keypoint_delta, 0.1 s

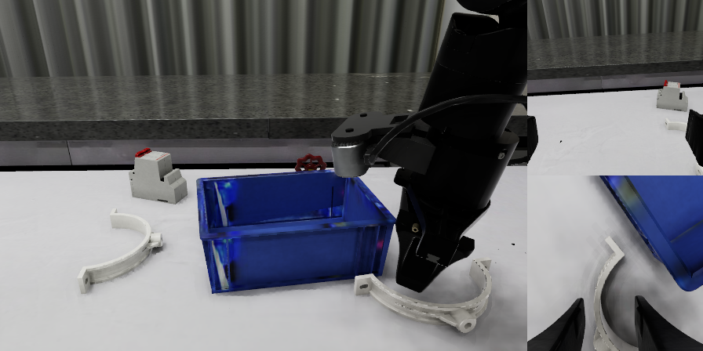R 129 202 279, -15 98 11, 45 -4 89, 30. L -315 59 193, 0 9 100, 100 5 0, 100. Camera 252, 0 38 92, 100 1 0

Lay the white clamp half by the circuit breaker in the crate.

R504492491505500492500503484
